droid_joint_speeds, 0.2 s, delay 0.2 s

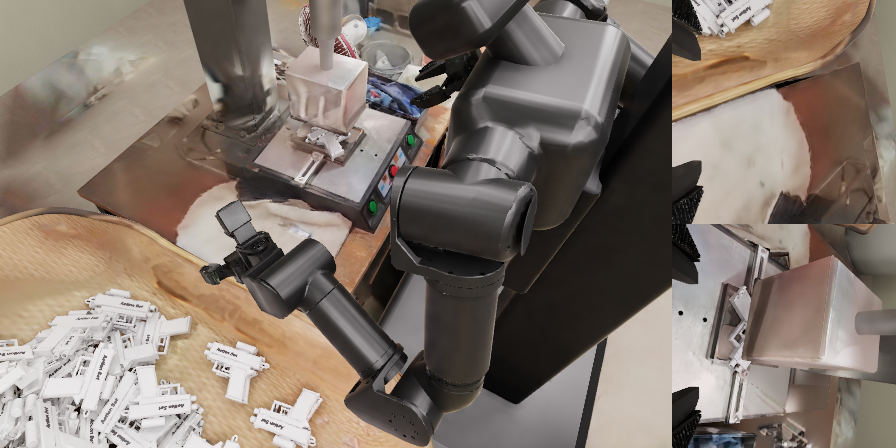R joints 57 -9 -48 -160 -30 48 30, 263 -339 284, 78 21 -59, 26 -97 0, 82. L joints 11 20 -2 -131 13 61 -7, 449 214 151, 73 -20 -65, -31 -95 -5, 82. Camera -15 549 975, 28 -51 -81, -88 -48 0

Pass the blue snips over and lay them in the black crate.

[0.00, 0.00, 0.00, 0.00, 0.00, 0.00, 0.00, 0.00, -0.18, 0.72, -0.47, -0.25, 0.08, 0.47, -0.42, 0.11]
